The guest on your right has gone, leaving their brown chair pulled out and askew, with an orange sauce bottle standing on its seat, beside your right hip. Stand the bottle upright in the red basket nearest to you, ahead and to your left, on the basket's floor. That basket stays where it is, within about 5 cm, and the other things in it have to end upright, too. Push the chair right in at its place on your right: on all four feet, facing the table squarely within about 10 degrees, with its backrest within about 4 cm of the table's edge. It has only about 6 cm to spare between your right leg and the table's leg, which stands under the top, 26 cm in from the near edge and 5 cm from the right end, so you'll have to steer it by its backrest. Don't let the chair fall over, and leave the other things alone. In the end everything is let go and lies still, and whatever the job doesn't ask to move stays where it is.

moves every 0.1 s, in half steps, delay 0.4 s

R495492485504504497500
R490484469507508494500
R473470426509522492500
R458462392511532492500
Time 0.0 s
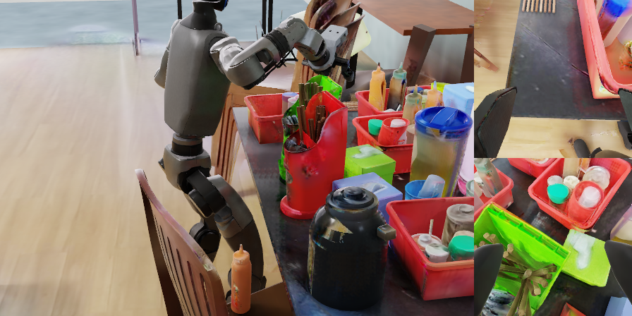C525 R563608609550560562576504435082e504590564 L502650730579561507512495401082e446635692

R441468371506542501500
R435476370504542509500
R429494372501546524500
R425506374499548533500
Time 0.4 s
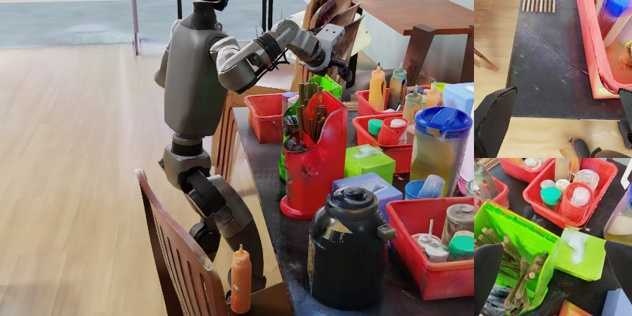C525 R561605600558555560570505429082e498592564 L502650730579561507512495401082e446635692

R424540387499546543500
R424566397500544549500
R422596416502538551500
R418612429504534550500
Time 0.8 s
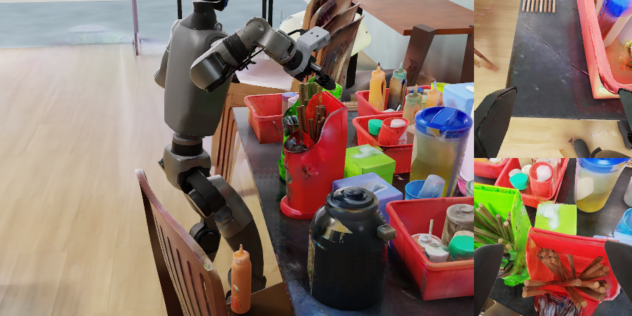C525 R549603577567560544547512413082e483590565 L502650730579561507512495401082e446635692

R415624446505528546500
R413630454504526542500
R412632467501522536500
R411634475501518533500
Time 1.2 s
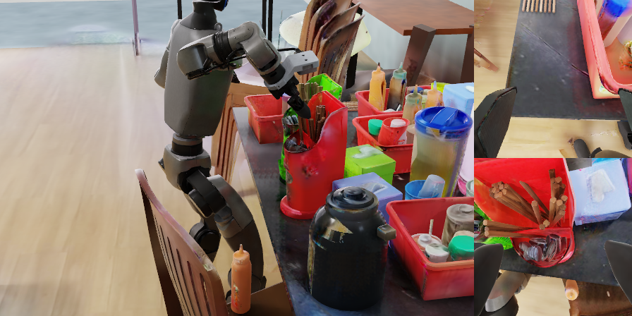C525 R536615561557577529519522404082e476586568 L502650730579561507512495401082e446635692

R415638485499514527500
R421640492498512521500
R428642496495516513500
R435644501489518508500
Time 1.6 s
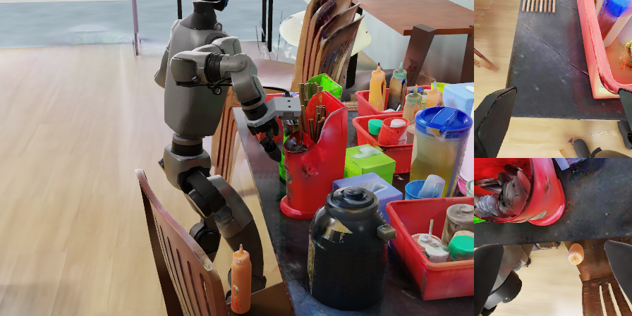C525 R522637554543587525499528404082e472592569 L502650730579561507512495401082e446635692

R450644504484518501500
R458646504481520496500
R468632502481518496500
R474620501479518496500
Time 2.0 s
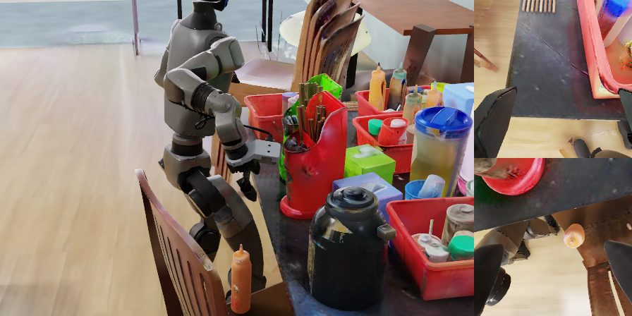C525 R510662553539590521487528405082e467604573 L502650730579561507512495401082e446635692

R481582496482512500500
R481556496486508503500
R486522493491502504500
R489508494
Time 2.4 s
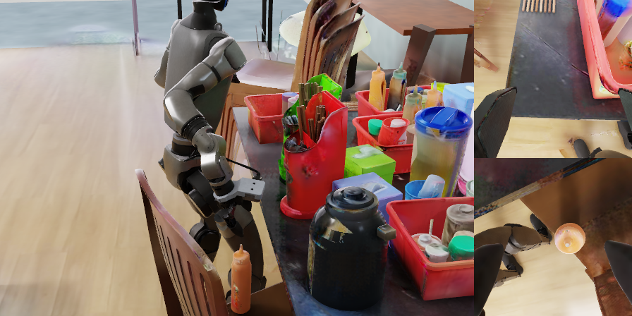C525 R506687555545589508474521406082e466619582 L502650730579561507512495401082e446635692

R491500496
R491498498
R493498497
R496498499
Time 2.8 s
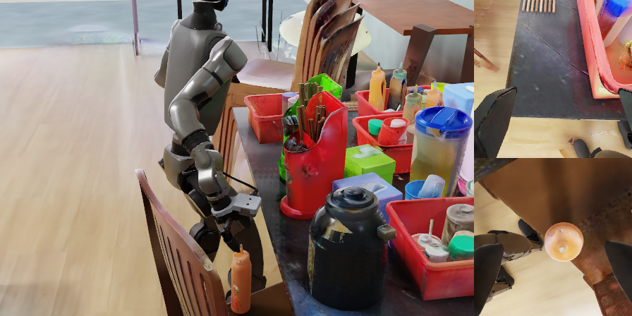C525 R505697556546589499469515406082e468625585 L502650730579561507512495401082e446635692

R496498499
R495498497
R498498498
hold
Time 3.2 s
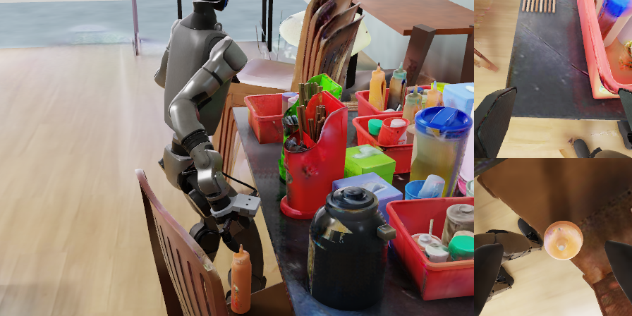C525 R504697556546589499469515406082e468625585 L502650730579561507512495401082e446635692

hold
hold
hold
R500516498496504501495
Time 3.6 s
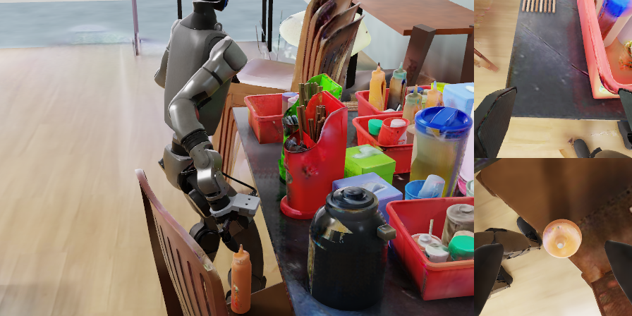C525 R504697555545589499470514406082e468625585 L502650730579561507512495401082e446635692

R500532498490508500495
R498560498484514501490
R496578501482516502493
R494576499484514503493
R489566496486512503500
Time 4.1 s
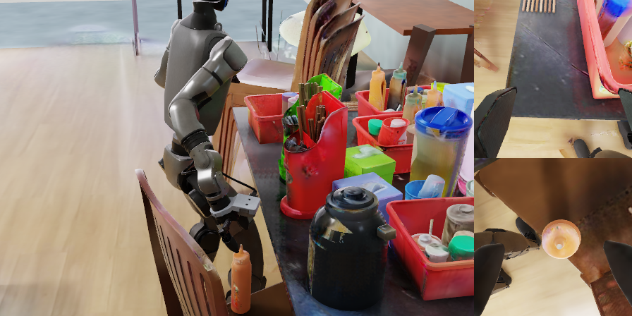C525 R504698555545589497469513406079e469626586 L502650730579561507512495401082e446635692

R487544495491508504500
R489530496495506503500
R492514500498502502460
R496508503500500500460
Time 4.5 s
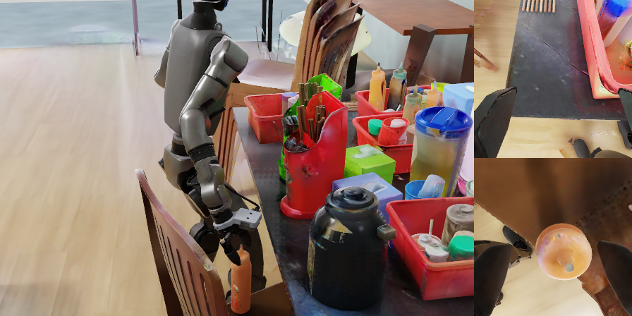C525 R505710555544588486461505408069e475633589 L502650730579561507512495401082e446635692

R499504506502500500460
R501504506502500500463
R501504506500500500464
R501504506500500500464
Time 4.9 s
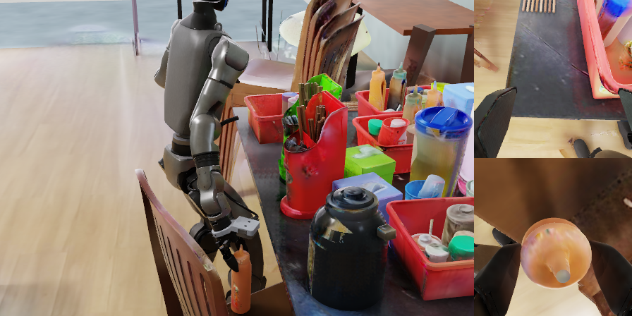C525 R504715554543588481458500409046e481635588 L502650730579561507512495401082e446635692

R501504506
R503504505
R501504506
R501504506
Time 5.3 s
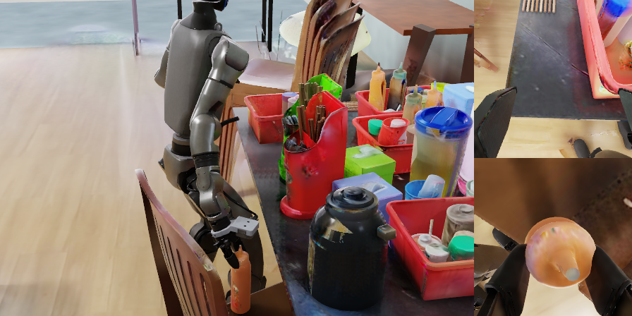C525 R503715554543588481458500409037e481635588 L502650730579561507512495401082e446635692

R501502504
R499504504
R501504506
R501502504
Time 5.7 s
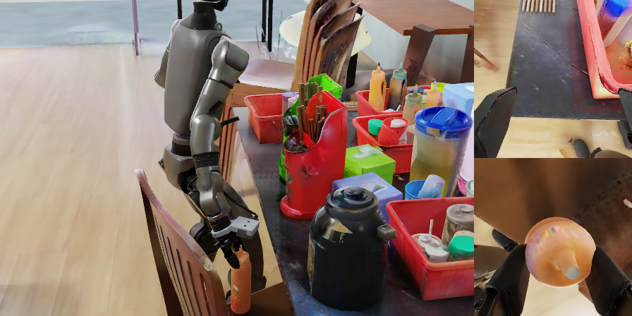C525 R504715554543588480458500409037e481635589 L502650730579561507512495401082e446635692

R501502506
R499504506
R497504507
R497504505
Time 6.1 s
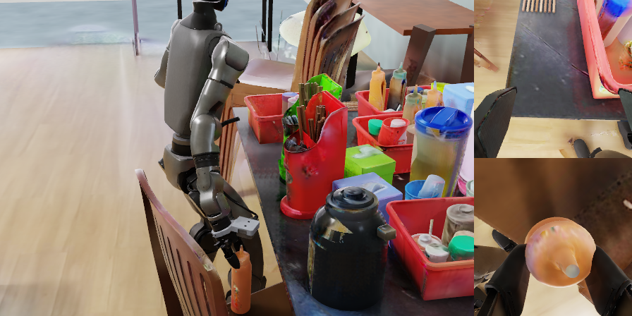C525 R504715554544588480458500409037e481636589 L502650730579561507512495401082e446635692

R499502504
R498496502
R498490500
R496470501504494501490
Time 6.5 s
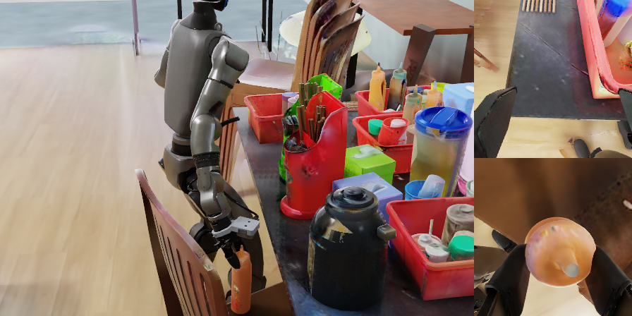C525 R504715554543588480458500409037e481636589 L502650730579561507512495401082e446635692

R500450498506488499490
R511424494508478500490
R524412497510474500490
R525386485513464512490
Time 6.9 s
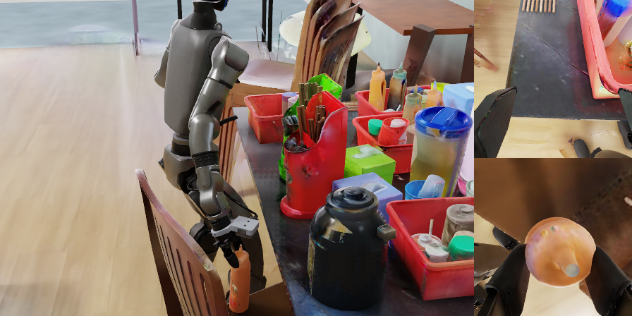C525 R503714555542589481458500409037e479634589 L502650730579561507512495401082e446635692

R529368470514456520490
R536358448510456527490
R537366441508464529490
R544366434501478524490
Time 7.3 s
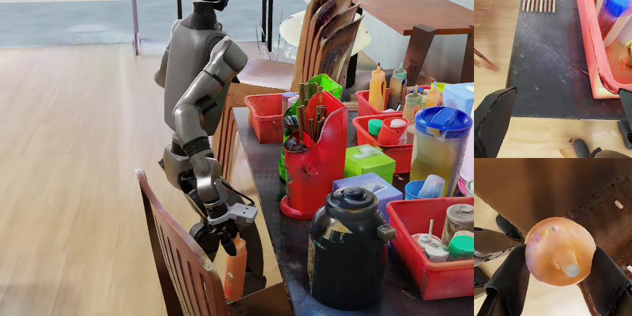C525 R501702553540591490470503405037e470626585 L502650730579561507512495401082e446635692

R543368432499490523490
R555362440495500513490
R565360448491504508490
R571362467489510498490
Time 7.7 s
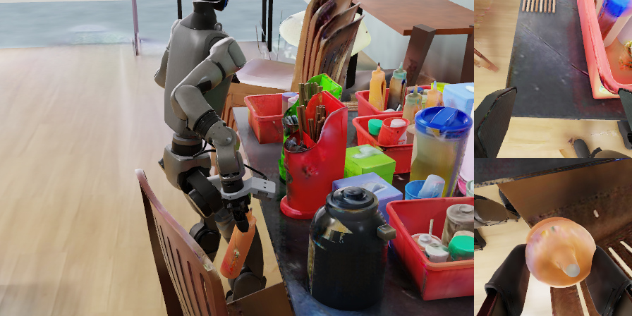C525 R506678543523597502495503400037e473611572 L502650730579561507512495401082e446635692

R582362479490510490490
R597366496491508475490
R607368505489504467490
R613374514491498455490
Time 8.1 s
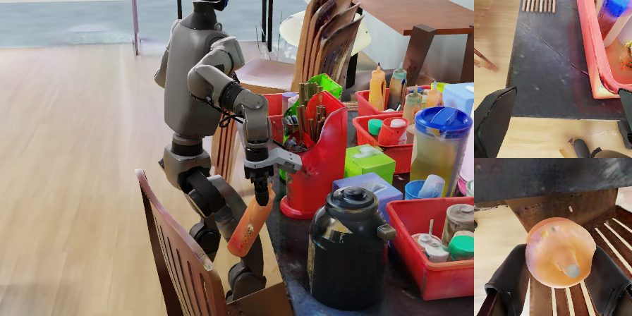C525 R516655533512599498500498400037e484596565 L502650730579561507512495401082e446635692

R618372519489492447490
R615372525492488438490
R612366528490486433490
R596370531493484428490
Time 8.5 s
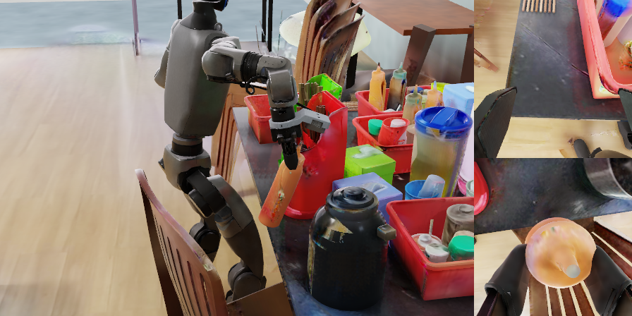C525 R532633532522597492498492400037e492586564 L502650730579561507512495401082e446635692

R587372537495482425490
R575392548506478427490
R565410556512476430490
R560450584526468439490
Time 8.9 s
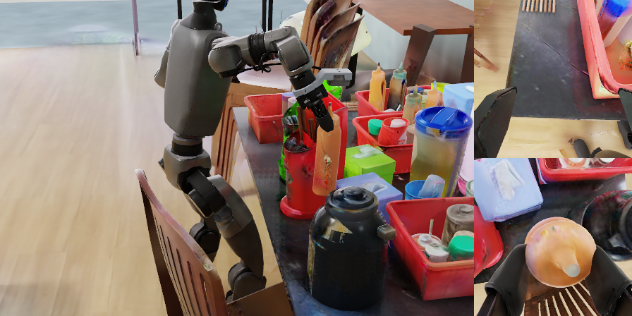C525 R551613536553584489500487401037e495584564 L502650730579561507512495401082e446635692

R560480606535462450490
R560510635538454468490
R557520648536450478490
R549520661530446486490
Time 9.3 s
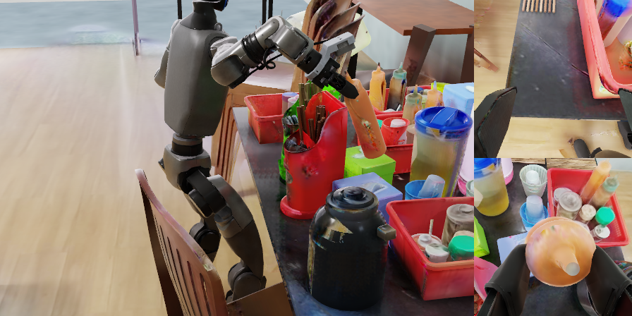C525 R564597544583555501507491401037e496590564 L502650730579561507512495401082e446635692

R542514665528444488490
R532502669522444489490
R525494671518444490490
R515484673510444490490
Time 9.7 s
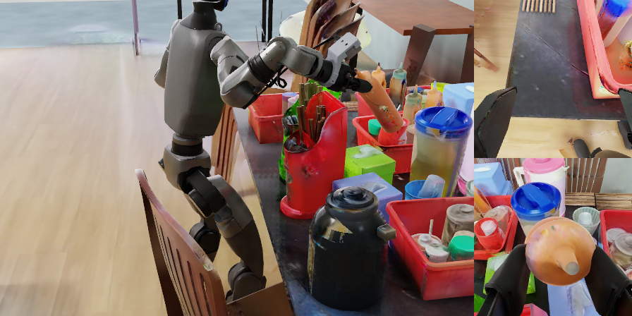C525 R574600565588535532530512405037e501602564 L502650730579561507512495401082e446635692

R507480674506444491490
R496478670500448490490
R490476669496450489490
R479482659488452490490
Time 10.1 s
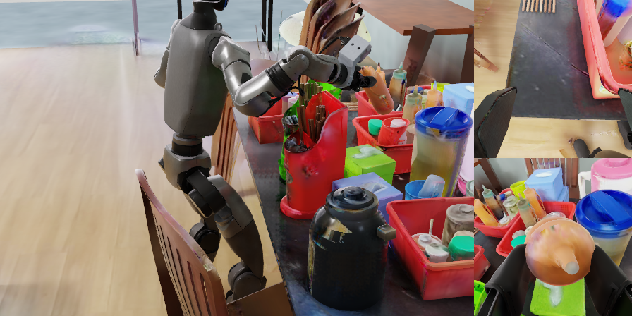C525 R580604593574527561557523421037e509608567 L502650730579561507512495401082e446635692

R473484648485454489490
R462488634483454489490
R454490626483452489490
R440488616481448488490
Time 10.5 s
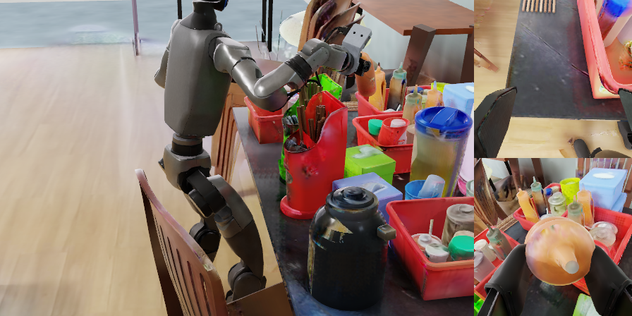C525 R581603622553527580579519441037e520604571 L502650730579561507512495401082e446635692

R429494611477444488490
R417498603472440485490
R415498595470440484490
R410488590471440479490
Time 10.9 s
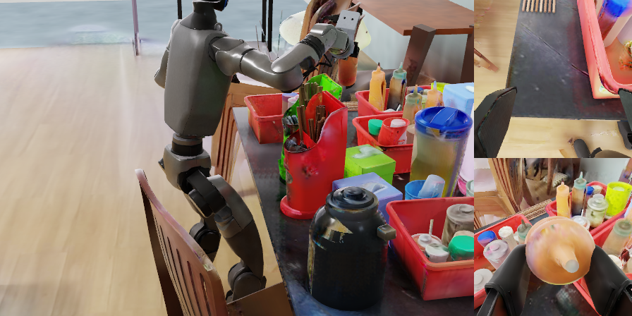C525 R574601646531534589593507465037e530595578 L502650730579561507512495401082e446635692

R410486590471440479490
R411492594467444480490
R414502599464446483490
R421526604460456486490
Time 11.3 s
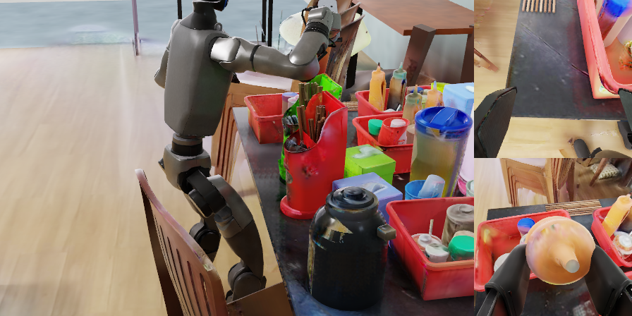C525 R558600665499547588600498503037e540593592 L502650730579561507512495401082e446635692

R431544604460466486490
R451560590467478486490
R465562579472484485490
R488544551485494487490
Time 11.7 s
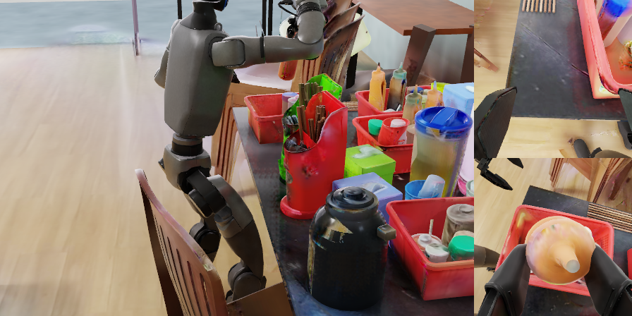C525 R540603682472567569591495541037e545586613 L502650730579561507512495401082e446635692

R497520537493496487490
R502494520502498491490
R498482513505496495490
R500474510507498494490
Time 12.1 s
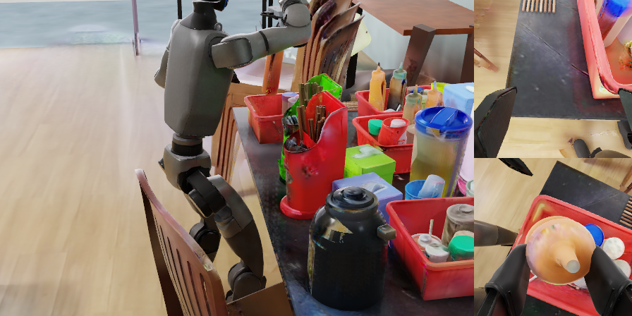C525 R529619698467583545583503556037e539584635 L502650730579561507512495401082e446635692

R500474508507498494490
R498474509507498496490
R496472509507496496490
R498476509507498496490
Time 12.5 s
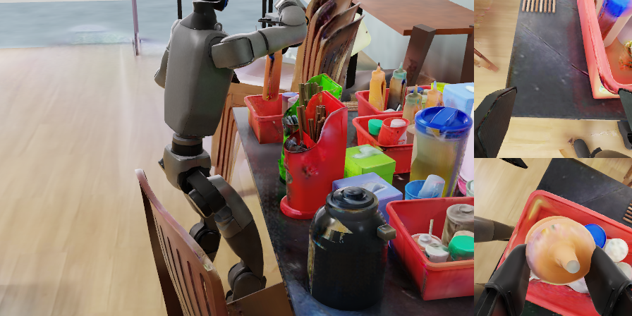C525 R529621699469585543583503556037e537585639 L502650730579561507512495401082e446635692

R499484506
R500492502
hold
hold
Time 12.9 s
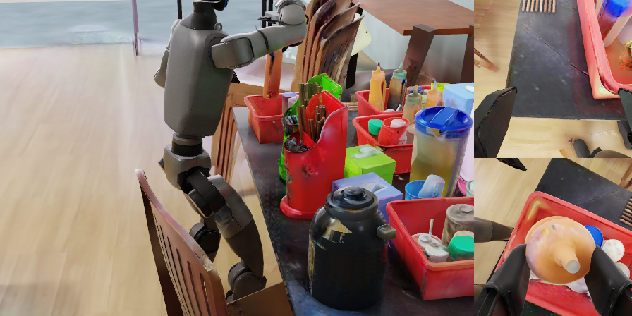C525 R529620700469584544583501556037e537585639 L502650730579561507512495401082e446635692

hold
hold
R495512513493500497490
R491522528489500496490
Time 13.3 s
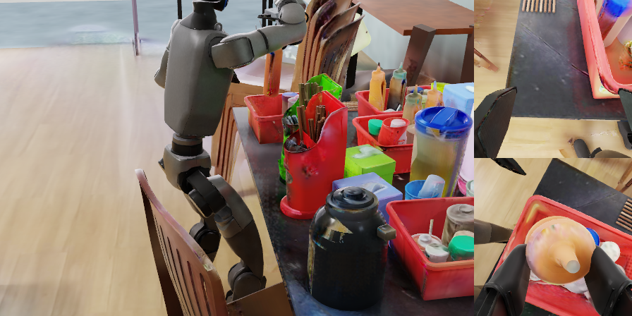C525 R529618700470584545583500556037e536584639 L502650730579561507512495401082e446635692

R497558527489502496490
R508588517493504495490
R509606506
R503608504
R502592502
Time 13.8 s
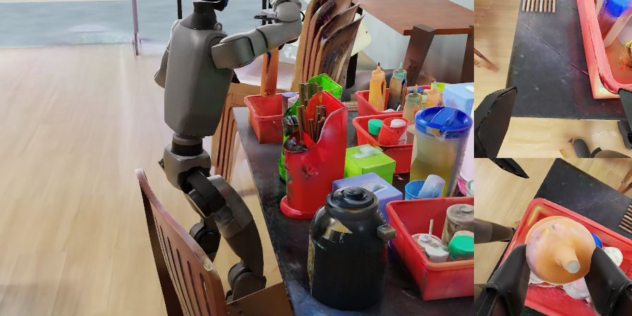C525 R526620703470586542581500558037e534585642 L502650730579561507512495401082e446635692

R498578500
R498552500
R498536500
R498522500
